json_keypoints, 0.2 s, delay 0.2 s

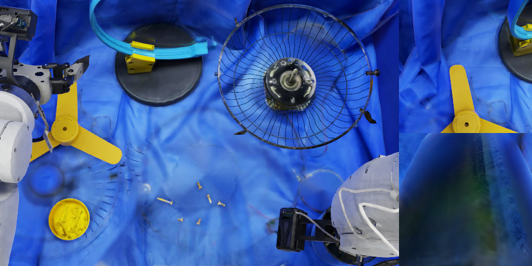R 265 -257 50, -3 -10 -99, 99 -17 -1, 11. L 553 237 207, 79 -12 -61, -16 -99 -1, 120. Camera 186 4 1022, 27 -1 -96, -3 -100 0
{"right": {"points": [267.6, -244.9, 169.2, 249.2, -254.9, 50.0, 279.9, -260.1, 49.7]}, "left": {"points": [459.1, 251.6, 279.6, 542.5, 168.0, 206.2, 564.4, 306.5, 207.4]}}

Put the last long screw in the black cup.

{"right": {"points": [271.6, -231.1, 240.3, 251.4, -239.5, 120.9, 287.1, -247.7, 121.1]}}
